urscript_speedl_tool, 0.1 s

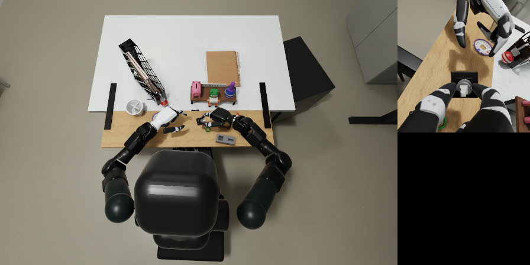R 31 980 398, -80 60 0, -25 -34 91, 19, tips 6 53 210, 13 88 202, -3 55 138, -25 64 135, -47 75 136. L -63 997 411, 92 40 -5, 22 -40 89, 49, tips 6 40 185, 15 140 186, 25 88 133, 47 96 126, 69 107 120. Camera 1120, 1 95 32, 100 -1 0

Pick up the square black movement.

speedl(in_tool([0.044, 0.011, 0.048, -0.71, 0.84, 0.22]), a=5) # right
rq_move(255) # right
set_thumb([0.000, 0.000, 0.000]) # right
set_index([0.000, 0.000, 0.000]) # right
set_middle([0.000, 0.000, 0.000]) # right
set_ring([0.000, 0.000, 0.000]) # right
set_little([0.000, 0.000, 0.000]) # right
speedl(in_tool([-0.015, 0.005, 0.007, 0.00, 0.00, 0.00]), a=5) # left
rq_move(103) # left
set_thumb([0.000, 0.000, 0.000]) # left
set_index([0.000, 0.000, 0.000]) # left
set_middle([0.000, 0.000, 0.000]) # left
set_ring([0.000, 0.000, 0.000]) # left
set_little([0.000, 0.000, 0.000]) # left
